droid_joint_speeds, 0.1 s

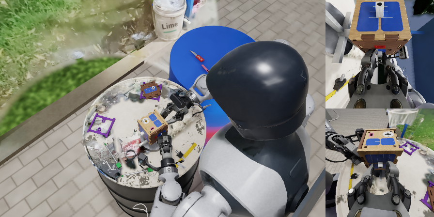R joints 0 -35 -26 -104 -28 -22 -15, 385 -25 130, 17 95 -27, 98 -18 -1, 32. L joints 85 -44 -34 -122 -21 -12 22, 332 26 132, 77 -64 -1, 1 0 100, 12. Camera -13 398 1192, 36 -37 -86, -72 -70 0

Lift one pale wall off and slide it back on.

[0.01, 0.01, 0.00, 0.00, 0.00, -0.01, 0.00, 0.73, 0.00, 0.00, 0.00, 0.00, 0.00, 0.00, 0.00, 1.00]
